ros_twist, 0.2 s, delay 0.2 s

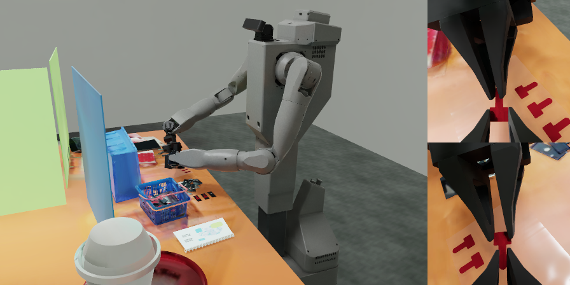R 492 -223 58, 9 77 -63, 93 -30 -24, 7. L 498 -189 55, -19 -85 -49, -96 26 -7, 17. Camera 954 1706 883, -32 -88 -34, -94 34 0

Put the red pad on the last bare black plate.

right_twist: {linear: {x: 0.008, y: -0.018, z: -0.011}, angular: {x: 0.00, y: -0.01, z: -0.02}}
right_gripper: {position: 0.028}
left_twist: {linear: {x: 0.000, y: -0.001, z: 0.000}, angular: {x: 0.01, y: 0.00, z: 0.01}}
left_gripper: {position: 0.013}
